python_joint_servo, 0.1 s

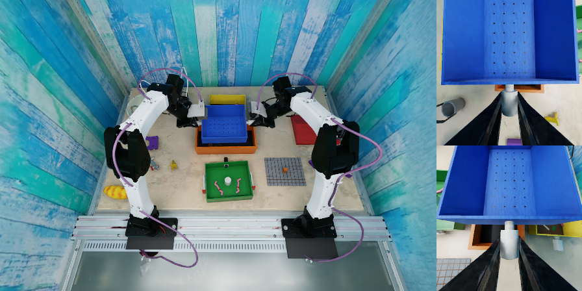R joints 12 115 97 -55 -39 -76, 410 -106 143, 7 66 -75, 99 3 12, 22. L joints -13 113 101 -65 24 74, 402 140 150, 11 -45 -89, -99 -3 -11, 22. Camera -108 22 852, 49 3 -87, 1 -100 -2
right.servo_j([0.217, 2.015, 1.695, -0.968, -0.676, -1.325])
right.gripper.move(0.022)
left.servo_j([-0.234, 1.970, 1.766, -1.128, 0.426, 1.295])
left.gripper.move(0.022)

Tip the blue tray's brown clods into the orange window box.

right.servo_j([0.213, 2.036, 1.662, -1.020, -0.680, -1.307])
right.gripper.move(0.000)
left.servo_j([-0.227, 2.015, 1.724, -1.136, 0.504, 1.305])
left.gripper.move(0.000)
